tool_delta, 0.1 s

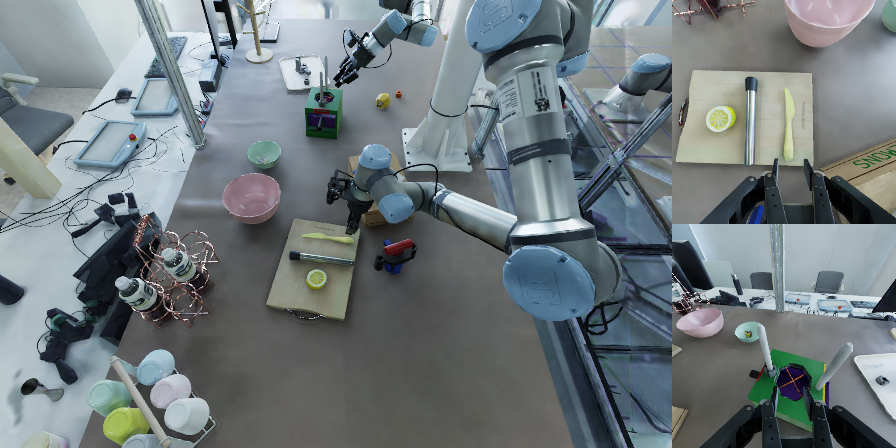R 11 788 1282, -70 71 -12, -17 0 99, 41. L 52 893 640, -17 99 2, 16 0 99, 42. Camera 1000, 1 81 59, 100 -1 0

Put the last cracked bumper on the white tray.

R511460510506500494501 L500500500500500500500
